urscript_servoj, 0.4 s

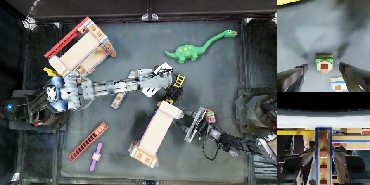R joints 32 26 59 62 -79 -4, -16 -105 53, 46 87 -17, -88 47 0, 31. L joints 12 42 -23 11 81 46, 143 -2 25, 17 20 -96, -79 62 -1, 52. Camera -6 5 862, 10 6 -99, 0 -100 -6
servoj([0.5626, 0.4615, 1.0288, 1.0737, -1.3767, -0.0632]) # right
rq_move(125) # right
servoj([0.2059, 0.7367, -0.4021, 0.1961, 1.4092, 0.8004]) # left
rq_move(35) # left

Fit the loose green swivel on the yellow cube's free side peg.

rq_move(255) # right
servoj([0.2140, 0.7392, -0.3924, 0.1943, 1.4036, 0.7986]) # left
rq_move(255) # left
